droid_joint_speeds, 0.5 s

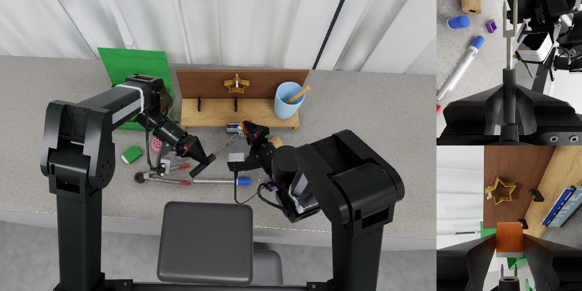R joints 21 124 30 82 -7 -96, 407 -77 150, 86 45 -26, -19 -19 -96, 34. L joints -13 139 97 -79 54 -135, 315 35 152, -48 -73 -49, -37 -34 86, 17. Camera 90 -10 814, 37 2 -93, 0 -100 -2

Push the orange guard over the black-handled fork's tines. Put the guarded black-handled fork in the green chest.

[0.01, 0.01, -0.03, 0.07, 0.01, 0.00, 0.76, 0.00, 0.00, 0.00, 0.00, 0.00, 0.00, 0.99]
